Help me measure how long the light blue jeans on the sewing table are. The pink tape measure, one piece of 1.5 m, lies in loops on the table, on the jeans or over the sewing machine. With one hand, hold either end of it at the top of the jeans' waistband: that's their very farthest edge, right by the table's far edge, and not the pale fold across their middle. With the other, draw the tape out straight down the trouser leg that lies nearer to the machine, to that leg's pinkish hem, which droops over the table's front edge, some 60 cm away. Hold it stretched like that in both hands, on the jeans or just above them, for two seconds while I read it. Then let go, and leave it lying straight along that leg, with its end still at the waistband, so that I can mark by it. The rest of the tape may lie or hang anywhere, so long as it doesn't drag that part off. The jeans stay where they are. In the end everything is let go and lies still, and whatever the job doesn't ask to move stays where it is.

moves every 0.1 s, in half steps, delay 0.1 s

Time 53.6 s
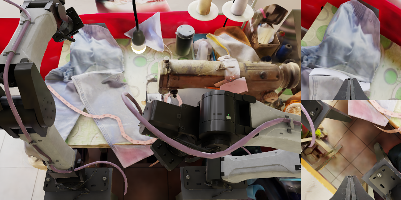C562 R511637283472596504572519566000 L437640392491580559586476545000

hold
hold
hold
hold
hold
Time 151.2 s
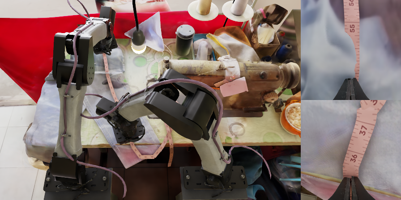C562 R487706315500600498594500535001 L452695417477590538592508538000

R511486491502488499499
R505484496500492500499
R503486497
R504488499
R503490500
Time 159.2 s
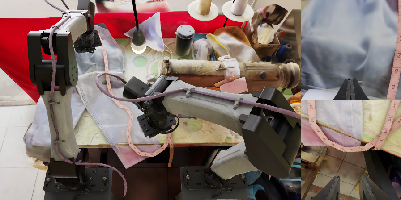C562 R510674311499600500591501541021 L437680405479592532593508537000

R515512493496498495500 L462410490515500505500
R513512494496498495500 L467414492515500505500
R512512495 L467418489512500505500
R512512495 L465418491512498505500
R509510495 L468420494514498504500
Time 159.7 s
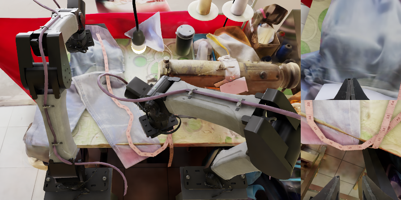C562 R511674310499600500591501541021 L433677402480592532593508536000

R506508495 L472422492514498504500
R503506497 L475422493515500505500
R502504499 L475422493515498505500
L473422494515498505500
L476426500515498505500
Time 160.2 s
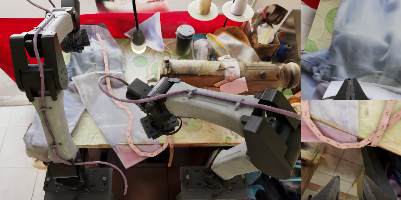C562 R512675310501600499591500542021 L430674400480592533593507536000

L479430500512498505500
L484434500512498505500
L486434502512498505500
L486432505515498505500
L486432505515498505500
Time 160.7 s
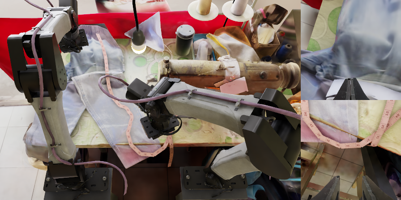C562 R512675310501600498591500542021 L429673399480593532593508536000

L486436505515498505500
L488450505512498505500
L491474502507498505500
L494498502
L497506503
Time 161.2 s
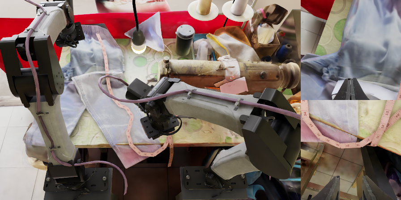C562 R512675310501600498591500542022 L428664400478590538593507537000

L498506501
L500506503
L500508503
L501506502
L501506502
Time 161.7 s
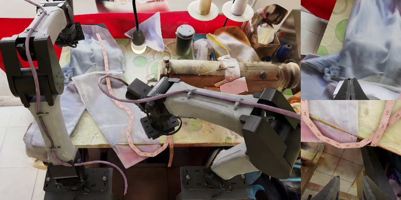C562 R512675310501600498591500542022 L428664400477589539592507537000

L501508502
L501508502
L502508499
L502508499
L502508499
L502508499
L502508499
L502508499
L502506499
L502504499
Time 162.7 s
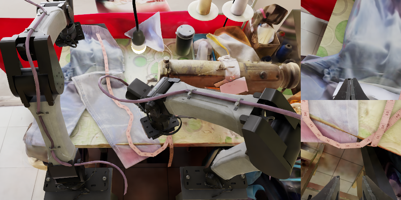C562 R512675310501600498591500542022 L427665400477589539592507537000

hold
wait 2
L502502499499500498540
L502502499499500498540
L502500499499500498531
L502500499500500500506
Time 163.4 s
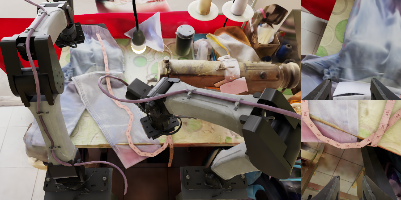C562 R512675310501600498591500542022 L427665400477590538592508537041

hold
hold
hold
hold
hold
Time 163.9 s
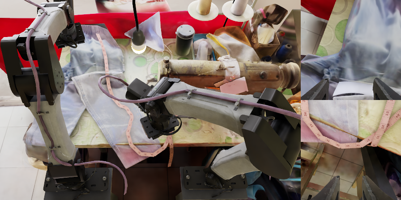C562 R512675310501600498591500542022 L427665400477590538592508537044

hold
hold
hold
L498496501
L498496501
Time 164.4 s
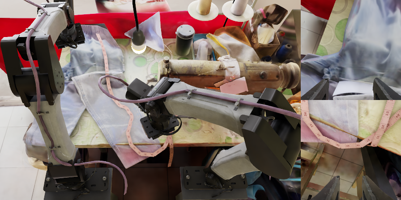C562 R512675310501600498591500542022 L427666400477590538592508537044

L500496500
L500496500
hold
L498496501
hold
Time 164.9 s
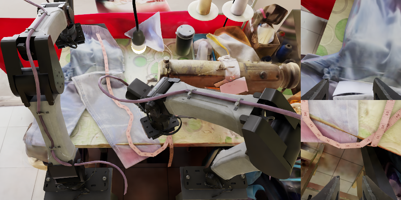C562 R512675310501600498591500542022 L427666400477590538592508537044

hold
hold
hold
hold
hold
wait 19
done
